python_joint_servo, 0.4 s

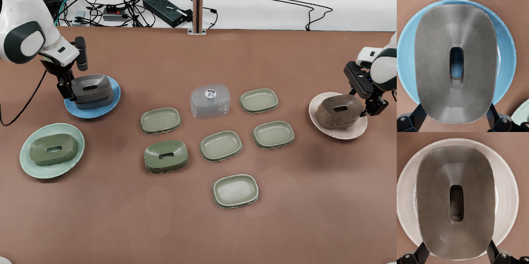R joints -17 23 15 -126 -11 147 -97, 556 -544 56, 0 0 -100, 97 22 0, 81. L joints 5 27 -16 -115 13 139 55, 591 432 69, -2 1 -100, -96 -27 2, 83. Camera 0 0 802, 51 0 -86, 1 -100 1
right.servo_j([-0.303, 0.398, 0.261, -2.197, -0.184, 2.572, -1.698])
right.gripper.move(0.081)
left.servo_j([0.086, 0.479, -0.275, -2.007, 0.222, 2.423, 0.965])
left.gripper.move(0.083)

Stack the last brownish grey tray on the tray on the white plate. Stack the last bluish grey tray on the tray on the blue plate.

right.gripper.move(0.070)
left.servo_j([0.094, 0.499, -0.274, -2.020, 0.230, 2.477, 0.991])
left.gripper.move(0.070)
